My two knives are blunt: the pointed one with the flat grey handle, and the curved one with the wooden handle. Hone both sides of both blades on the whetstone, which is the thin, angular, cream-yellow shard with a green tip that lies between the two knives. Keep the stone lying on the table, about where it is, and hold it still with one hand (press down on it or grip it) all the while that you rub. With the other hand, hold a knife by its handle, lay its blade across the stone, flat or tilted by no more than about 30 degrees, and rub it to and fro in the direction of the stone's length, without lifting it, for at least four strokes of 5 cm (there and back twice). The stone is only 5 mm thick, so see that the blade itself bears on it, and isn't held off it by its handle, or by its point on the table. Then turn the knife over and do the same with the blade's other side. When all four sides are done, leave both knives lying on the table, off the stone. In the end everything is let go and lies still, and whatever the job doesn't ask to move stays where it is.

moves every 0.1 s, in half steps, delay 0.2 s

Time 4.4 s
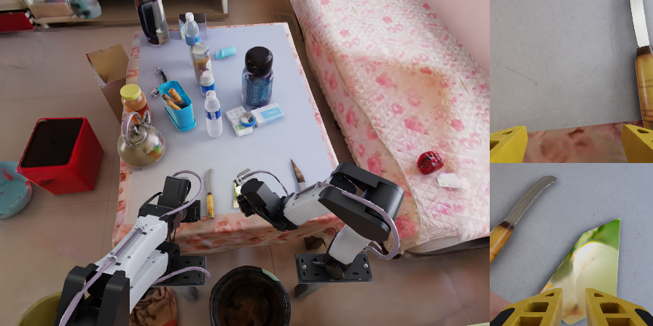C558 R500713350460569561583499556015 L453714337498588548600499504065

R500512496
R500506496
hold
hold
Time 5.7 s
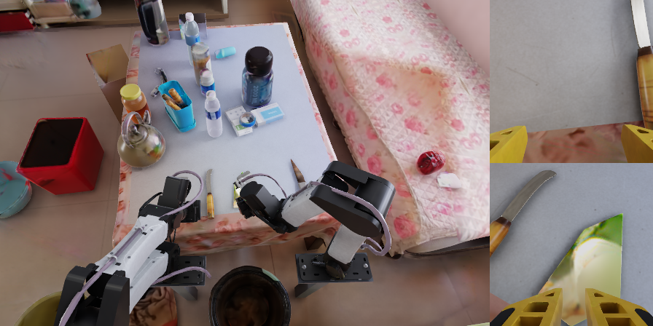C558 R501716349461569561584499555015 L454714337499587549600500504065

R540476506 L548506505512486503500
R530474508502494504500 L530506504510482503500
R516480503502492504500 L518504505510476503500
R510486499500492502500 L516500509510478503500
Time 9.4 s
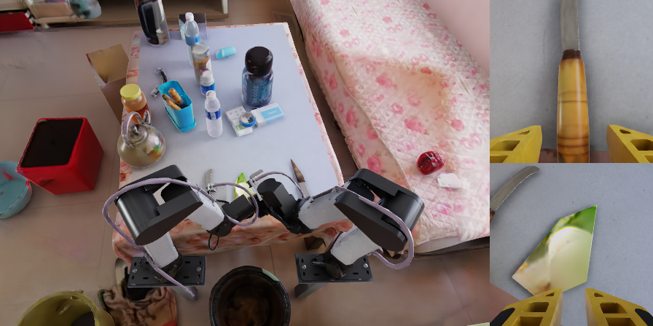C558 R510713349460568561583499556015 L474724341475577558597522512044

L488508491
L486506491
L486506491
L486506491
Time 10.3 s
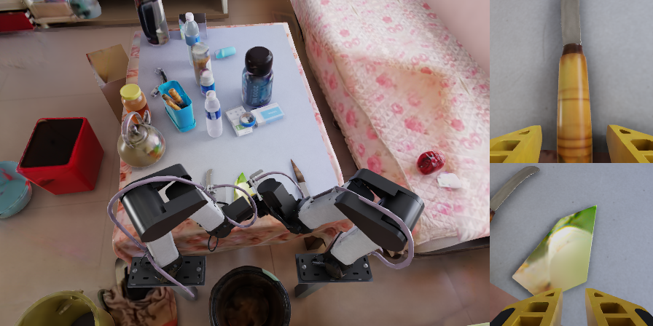C558 R510713349460568561583499556015 L473725340475577558597523512044

hold
hold
hold
L500500500500498502460
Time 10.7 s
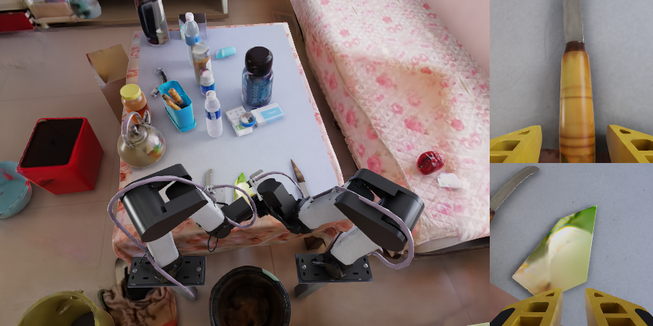C558 R510713349460568561583499556015 L473725340474577558597523512044

L500500500500498502460
L502500500500500500478
L502500502500500500478
L502500500500500500478
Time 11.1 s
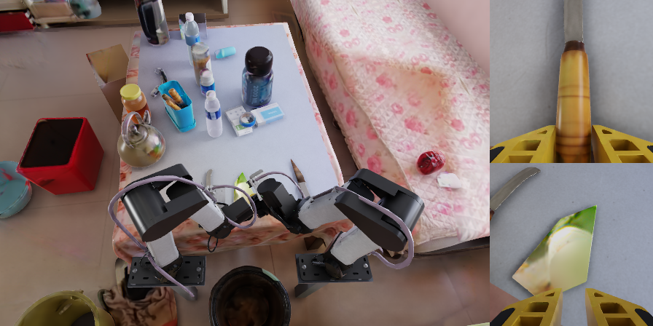C558 R510713349460568561583499556015 L472725340474577558596523513023

L502490500500502500490
L502482500498504500490
L506460504498512498490
L511442511498520492490
L515438519497532488490
L505448520492538492490
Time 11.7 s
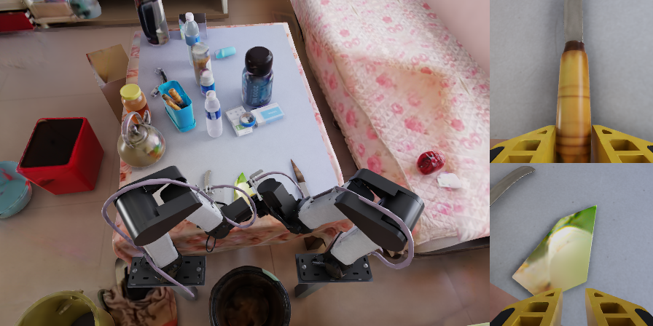C558 R510713349460568561583499556015 L472721339475578558597524509023

L495472518488548497490
L493490518484556501490
L495498520484564499490
L503500520484568497490
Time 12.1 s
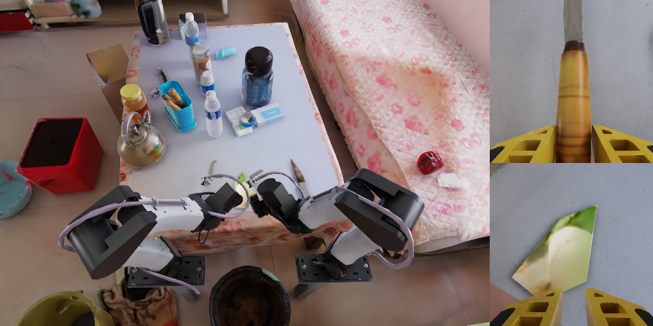C558 R510713349460568561583499556015 L470714344488580559598519495023

L507498518484572495490
L513498519486574493490
L519492525489576489490
L524484531493576488490
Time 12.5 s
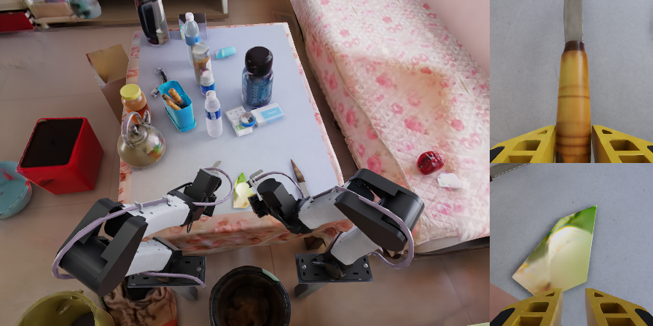C558 R510713349460568561583499556015 L466715347502586551594516470023

L528476540497576484490
L526472543499574482490
R496502500 L524472543499574482490
R494504500 L522470545501574480490
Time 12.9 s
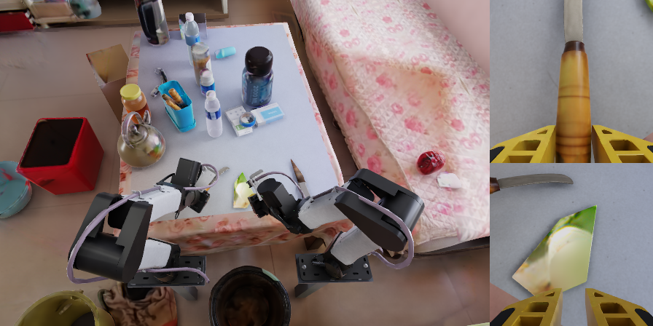C558 R510713349460568561583499556015 L464716351517590539583509444023

R484508497 L521468547505572478490
R478512499 L517468549507570478490
R470516496 L515468549507568478490
R464510502 L513468551509568476490
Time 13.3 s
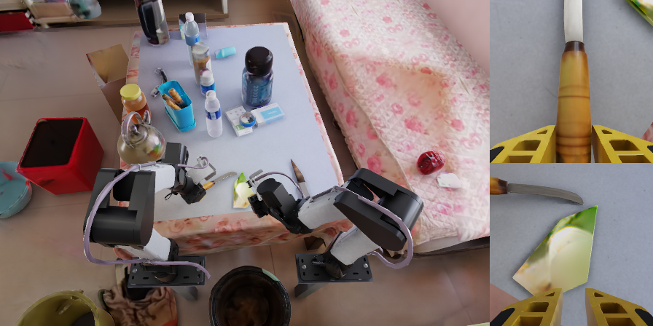C558 R509714349459569560582499557015 L463716355531592523563497423023

R462506504502506502500 L515472549509566476490
R462508506502506502500 L518476545511566477490
R466508506502506502500 L530484534511564477490
R468508506504506502500 L539490526511558477490
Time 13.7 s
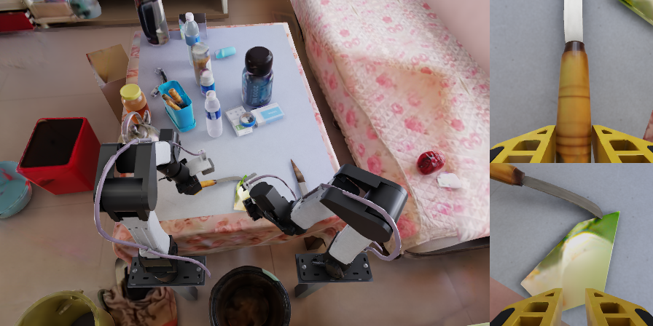C558 R504716348459569559582500557015 L463716359541591505538488408023

R476504505504506502500 L535490520511544479490
R482504505504506500500 L537490516511534479490
R486502507504506500500 L539488512511528481490
R486500507 L542488510509524480490
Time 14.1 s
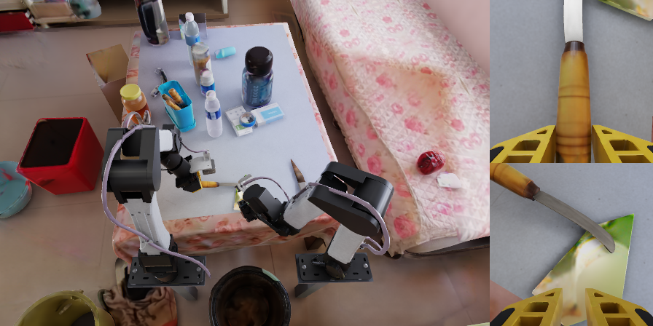C558 R501717347459569560583500556015 L465717360545589494517485403023

R486500507 L538490508507520482490
R486500507 L536490510505518482490
R488500505 L536490508505518482490
R488500505 L536492506505518482490
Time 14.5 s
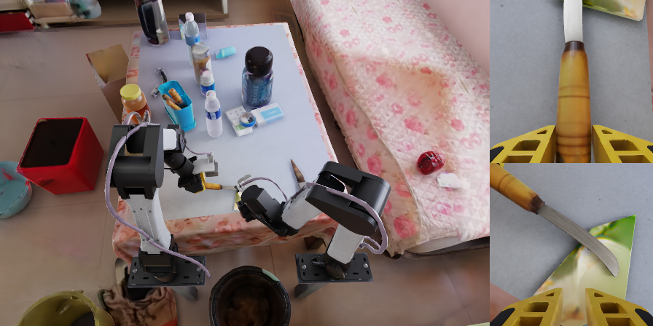C558 R501718347460569560583500556015 L467718359546588489508484402023

R488498505 L532490508505514484490
R490500505 L526488509507510484490
R492498506 L521486511507508486490
R498500504 L521486511507506486490
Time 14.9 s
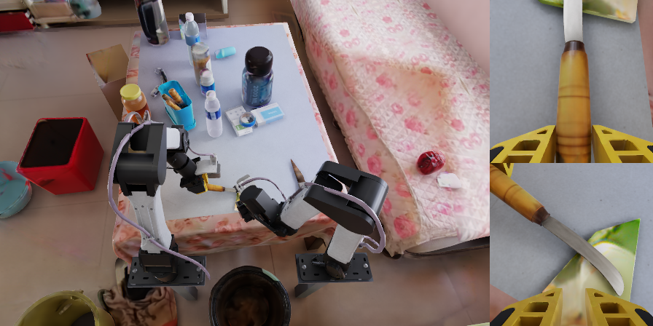C558 R500718348460568561583500555015 L469719359547587486502483401023

L521486511507506486490
L519486511505504486490
L517486511505502488490
L514490509503502490490
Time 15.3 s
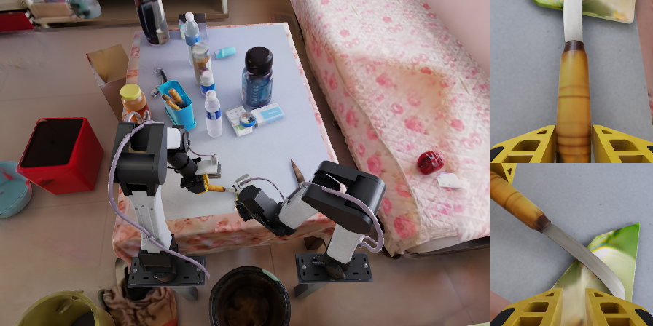C558 R499718348461568562584499555015 L470719359548587486500484401023

L510494505502502494490
L506496502
hold
hold
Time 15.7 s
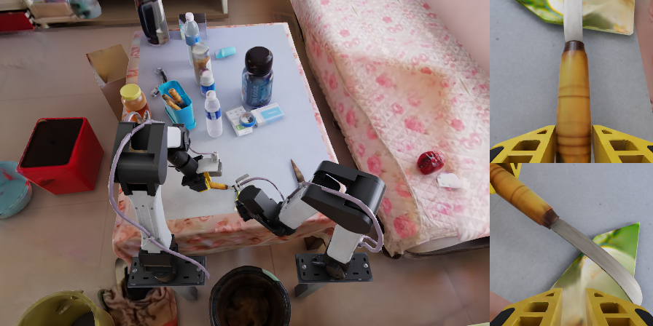C558 R499718348461568562584499555015 L472718360551585487498486401023

hold
hold
R500500496500502500500 L500500498
R500502492500506500500 L502500494
R503502488500512500500 L505498490
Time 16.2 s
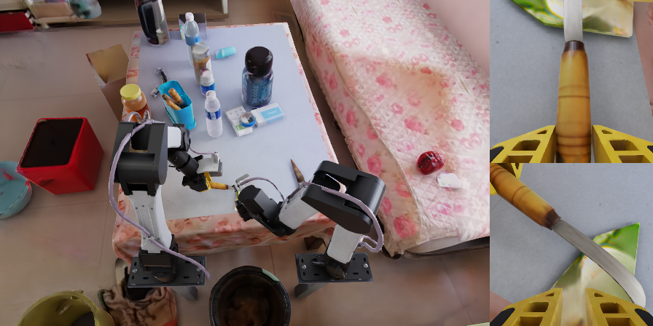C558 R499718348460568562584499555015 L472718360551585487498486401023

R509502486498516500500 L507498484500502500490
R511504491498516500500 L505498482
R510500495500516500500 L505498480
R510498497502516500500 L503496480
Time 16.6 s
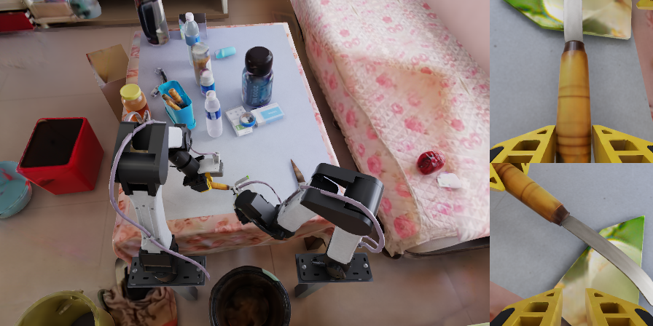C558 R499718345463569563586499551015 L473718359551585486497485401023

R510498499502512500500 L503496484
R508498502502510500500 L501494490
R508498502500506500500 L500492492
R508500502 L500492492
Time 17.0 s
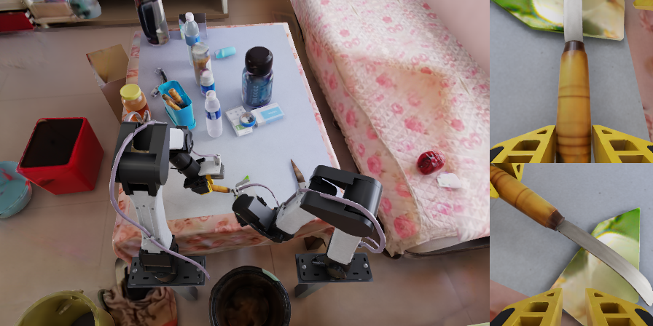C558 R499718345466568565588499547015 L474718358551585484496484401023

R508500502 L500492492
R506500502 L500492496
R506500502 L500496498
R504498502
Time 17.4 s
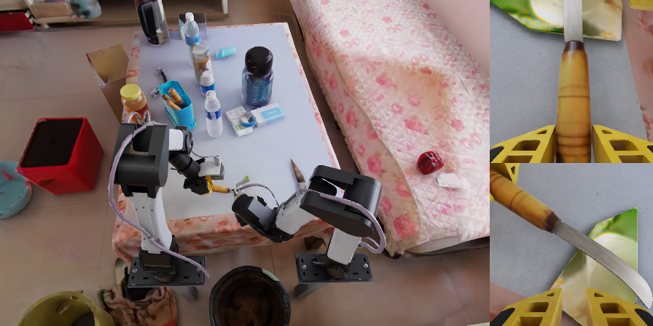C558 R499718345467568565589499546015 L474717357551585486496486401023

R504498502
R504498502
hold
hold
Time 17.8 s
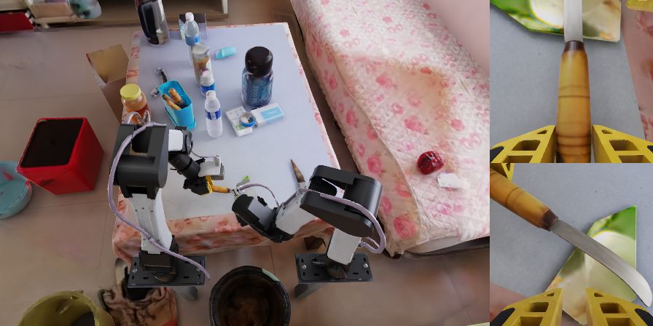C558 R500718345467568565589499546015 L474717357551585486497485401023

R502506502
R502516502502502500500
R504532502
R510554499
R519560491492502492500 L494502500500502506490
R521558485491500489500 L488506499499502510490
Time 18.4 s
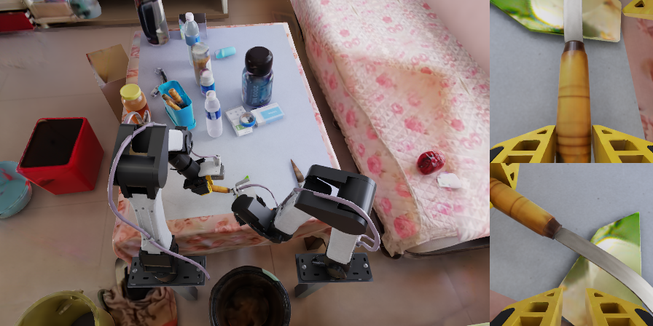C558 R498720346465566567589501545015 L474717357551585486497485401023

R519544483490500491500 L484508501499502512490
R517538481488500491500 L480510501501502514490
R515528485490500493500 L480510503501502514490
R513524489492498496500 L478510501501502514490
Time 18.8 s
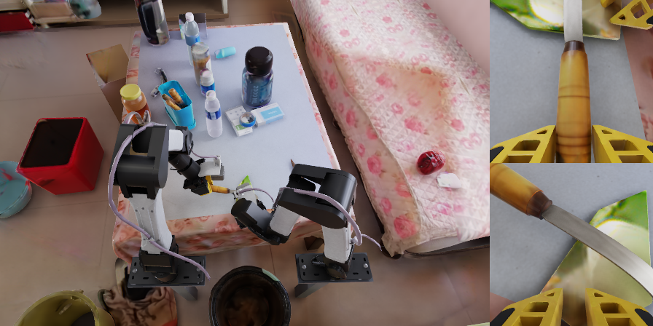C558 R500726345469569565590499544015 L473718357549586485496485401023

R511524489492498496500 L478510501499502514490
R511524487492498494500 L478510501499502516490
R511524487492496496500 L478510503501502516490
R511524489492496496500 L478510503501502516490
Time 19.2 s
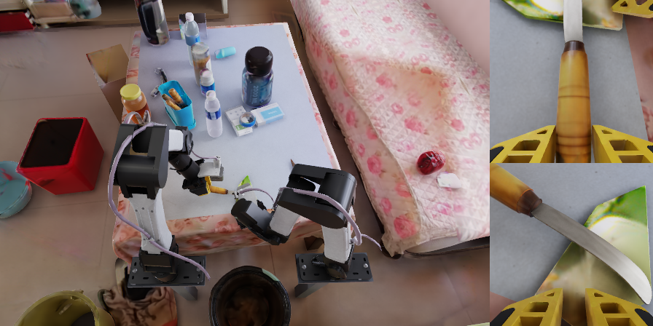C558 R500726345469569565590500543015 L472719357546588485496485401023

R500500500500500500500 L500500500500500500490
R500500500 L500500500
hold
hold
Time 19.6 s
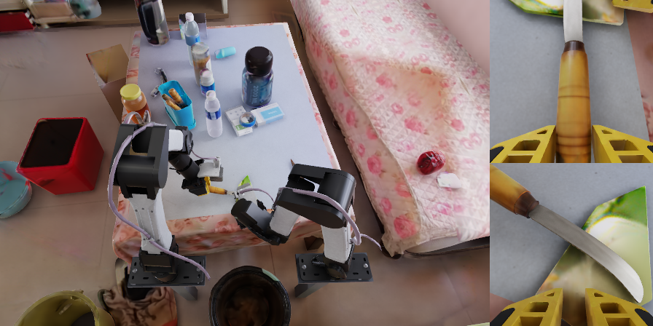C558 R500726345469569566590500543015 L471719357545588485496485401023

R502510492494500498500
R505518488490500495500
R507522484488500495500
R507526482488498495500
R509526482488498495500 L498502502502502502490
R509524484488498495500 L498504502502502504490
R509524484488498493500 L498504502502502506490
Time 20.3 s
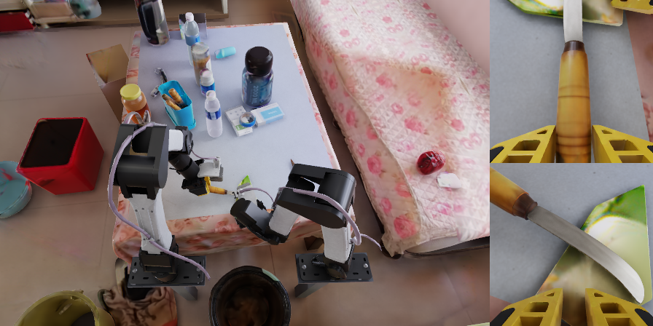C558 R500726345469569566591501542015 L471719357545588485496485401023

R509524482490496493500 L498506502502504506490
R509524482490496495500 L497506512508502506490
R511524483490496495500 L495506522512502507490
R511526483490496493500 L492508542520500505490
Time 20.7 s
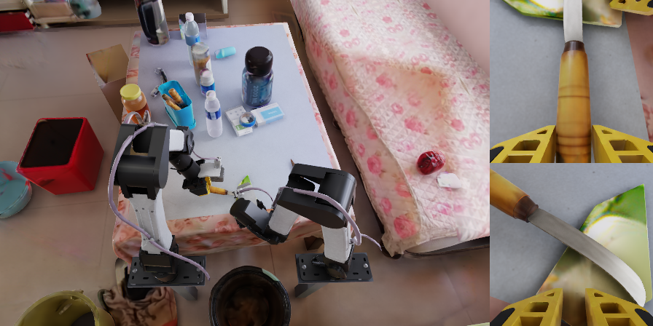C558 R500726345470569566591501541015 L472719357545588486495486401023

R511526483490496493500 L485506555526498505490
R511526483490496493500 L482506565530496506490
R511526483490496493500 L480504565530496508490
R511526483490496493500 L479504553524496509490
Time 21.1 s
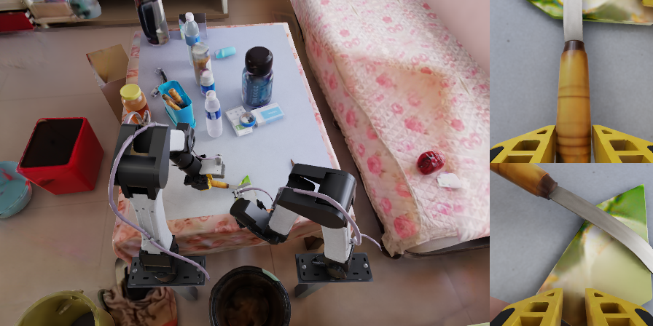C558 R500726345470569566591501541015 L473719366545589499495501400023

R511526483490496493500 L480504539518496509490
R511526483490496493500 L481506513506496508490
R511526483490496493500 L482508493496496508490
R513526483490496493500 L488508465483498509490
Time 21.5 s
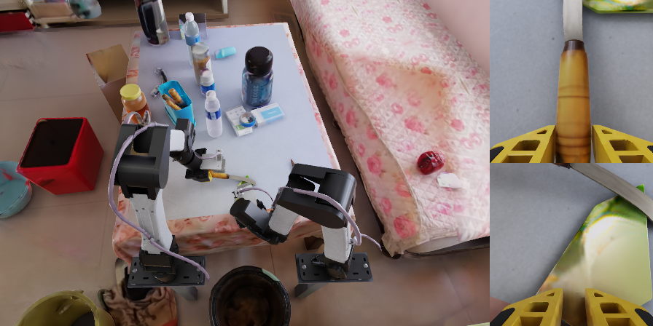C558 R500726345470569566591501541015 L472719373545589509495513401023

R511526483490496493500 L491510445473500509490
R511526483490496493500 L491508437471504510490
R511526483490496493500 L497506440473506511490
R511526483490496493500 L499506454481508511490
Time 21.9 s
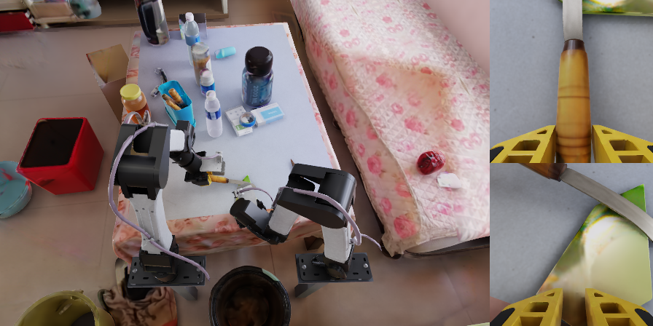C558 R500726345470569566591501541015 L472720365544590498496500400023

R511526483490496493500 L500506468487508511490
R511526483490496493500 L492506492497506510490
R511526483490496493500 L489506509506502508490
R511526483490496493500 L484506535518500507490
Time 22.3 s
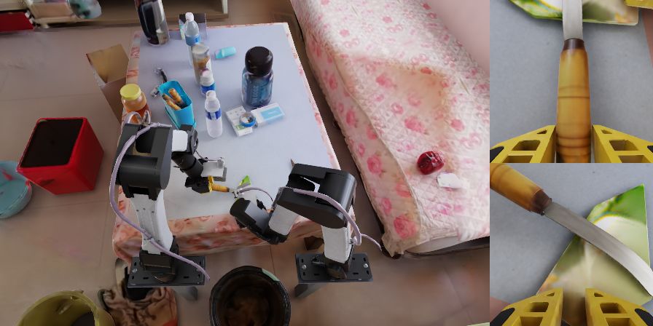C558 R500726345470569566591501541015 L473720359542590489493491401023

R511526483490496493500 L481506555526498507490
R511526483490496493500 L478504565530498508490
R511526483490496493500 L476504567532496508490
R511526483490496493500 L477502555526496509490
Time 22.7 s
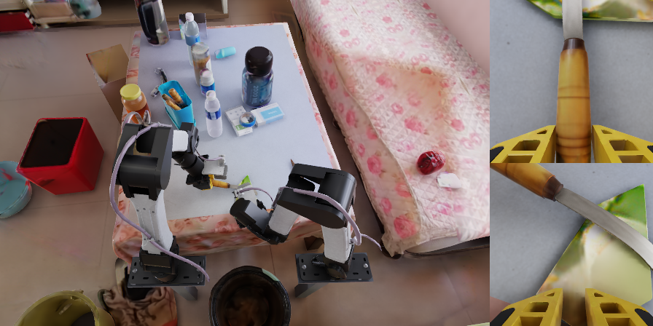C558 R500726345470569566591501541015 L474720366542591500493503400023

R511526483490496493500 L476504541517496511490
R511526483490496493500 L479506511505498510490
R511526483490496493500 L480508495497498510490
R511526483490496493500 L484510469485500509490
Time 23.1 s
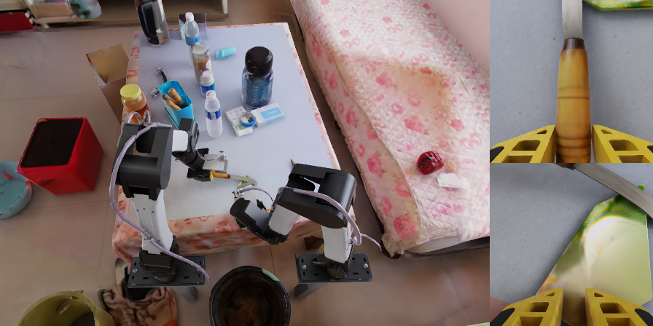C558 R500726345470569566591501541015 L473720373541591510493514401023

R511526483490496493500 L489512447475502509490
R511526483490496493500 L491510437471504510490
R511526483490496493500 L495508440473508511490
R511526483490496493500 L499506454481510511490
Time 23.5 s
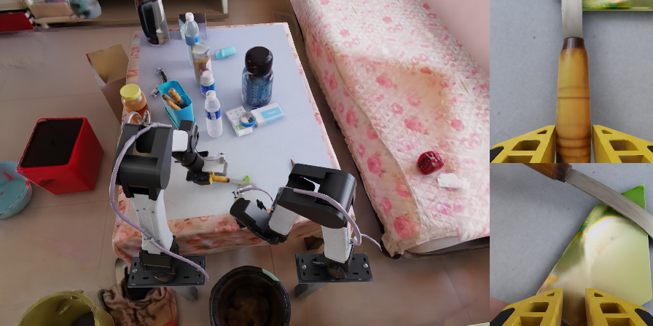C558 R500726345470569566591501541015 L473720366540592499493502400023

R511526483490496493500 L500506468489510511490
R511526483490496493500 L494506496501506510490
R511526483490496493500 L489506511508504508490
R511526483490496493500 L484506533516500507490
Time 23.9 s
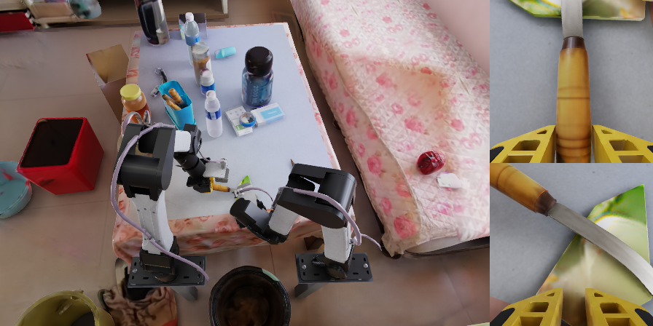C558 R500726345470569566591501541015 L474721360538592490490493401023

R511526483490496493500 L481506555526498507490
R511526483490496493500 L478504565530498508490
R511526483490496493500 L476502567532498510490
R511526483490496493500 L475502555525496511490
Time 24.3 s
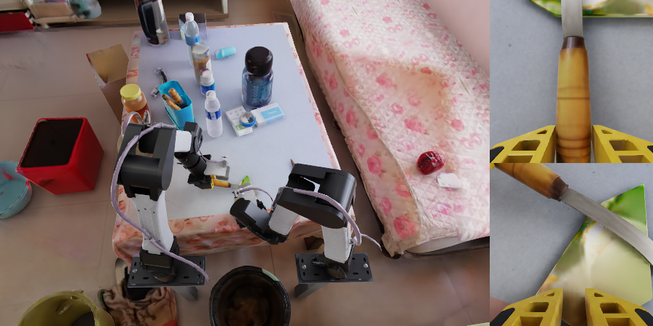C558 R500726345470569566591501541015 L474721366538593499490503401023

R511526483490496493500 L476502543519496511490
R511526483490496493500 L477506513505498510490
R511526483490496493500 L480508495497498510490
R511526483490496493500 L484510469485500509490
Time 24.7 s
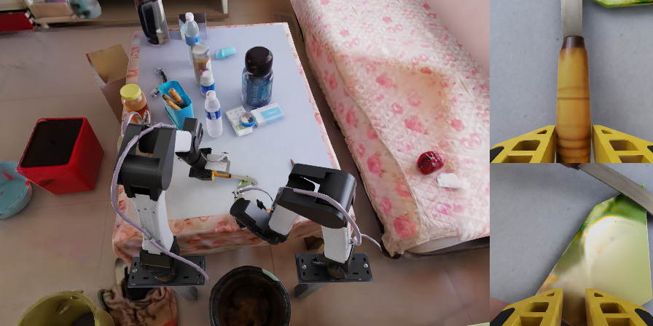C558 R500726345470569566591501541015 L474720374537592512490517402023

R511526483490496493500 L487512447475502511490
R511526483490496493500 L491510439473504511490
R511526483490496493500 L493508448477506511490
R511526483490496493500 L496506462485508509490
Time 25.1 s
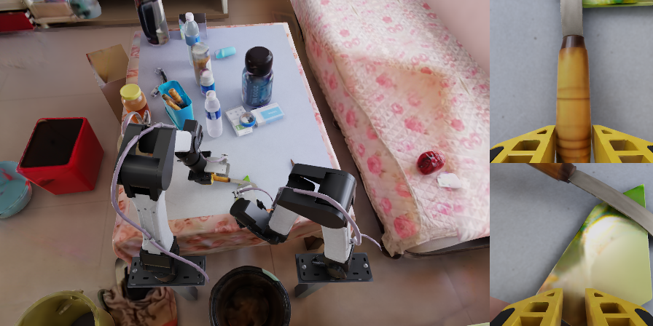C558 R500726345470569566591501541015 L473721367536593501490505401023

R511526483490496493500 L498506472491508510490
R511526483490496493500 L497506476493508512490
R511526483490496493500 L499502484496506504490
R511526483490496493500 L500496492498504496490
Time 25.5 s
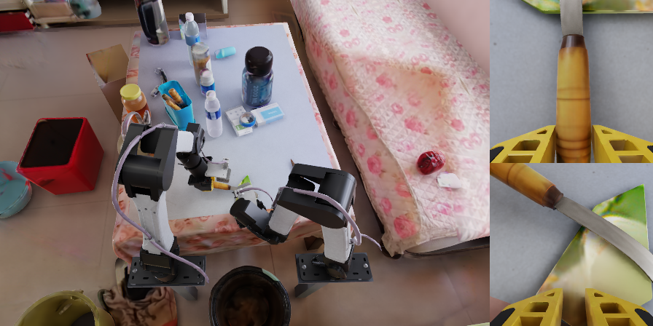C558 R500726345470569566591501541015 L474721362534594494488498401023

R511526483490496493500 L498492502503502490490
R511526483490496493500 L498490508505502488490
R511526483490496493500 L495488512505500486490
R511526483490496493500 L493486516507498486490
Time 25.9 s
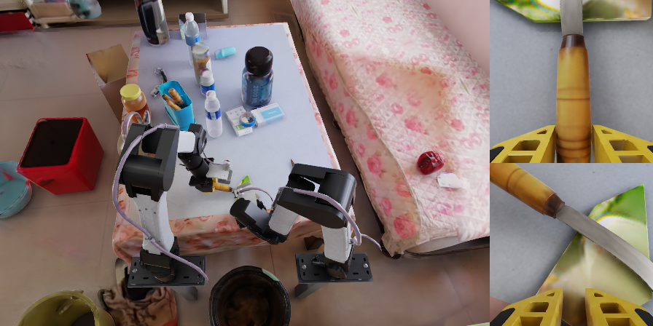C558 R500726345470569566591501541015 L476721361536593492486497401023

R511526483490496493500 L495484518509498486490
R511526483490496493500 L497486518509500488490
R511526483490496493500 L495488514507500490490
R511526483490496493500 L495492510506500494490
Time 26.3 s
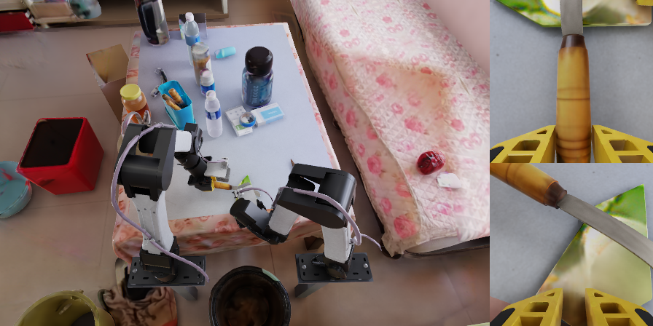C558 R500726345470569566591501541015 L475720362541591494487499401023

R511526483490496493500 L493494510506500496490
R511526483490496493500 L493494510
R511526483490496493500 L494494506
R511526483490496493500 L494496506
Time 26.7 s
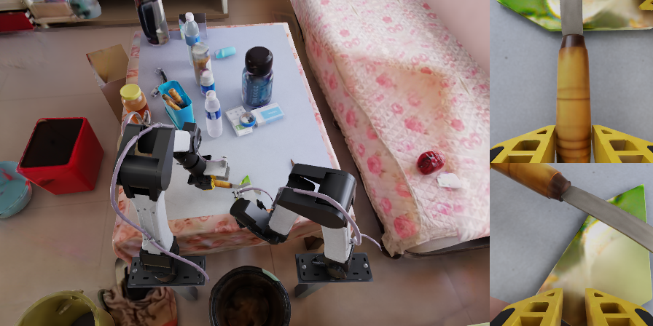C558 R500726345470569566591501541015 L476719363543590495487500401023

R511526483490496493500 L496496504
R511526483490496493500
R511526483490496493500
R511526483490496493500
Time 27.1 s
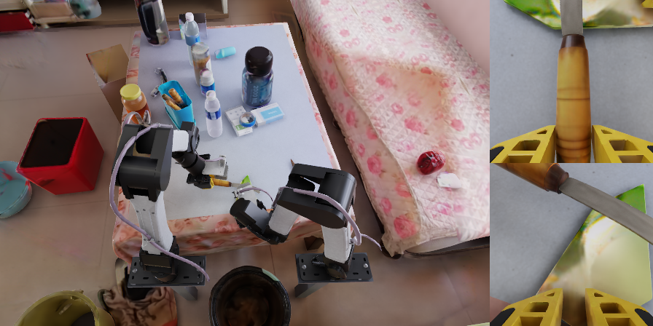C558 R500726345470569566591501541015 L475719364544590496487502401023

R511526483490496493500
R504502500502496500500 L498496500496498498490
R495478518514496505500 L496490498494496496490
R493470522518496505500 L496488502494494494490
R505470518512498505500 L494472506489488487490
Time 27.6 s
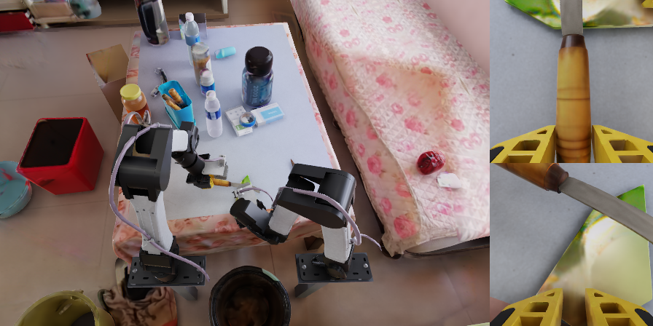C558 R498725346467567566591503542015 L474718363545589496488501401023

R517474513506500504500 L492456508483480481490
R531456514501502516500 L489444517479474475490
R531436516498500528500 L491438522480470471490
R533426514496500536500 L491436522478468469490
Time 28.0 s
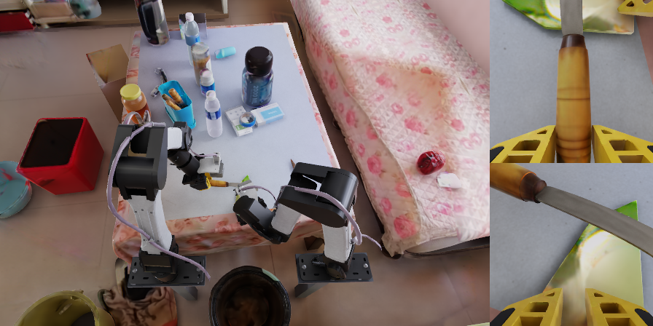C558 R501722348467565568591504541015 L472714361551585490496491401023

R533426512494498538500 L491438518476468469490
R532428508490496540500 L499442518474468469490
R532430506490494540500 L507446518472468468490
R522432505490494542510 L519450517470466466490
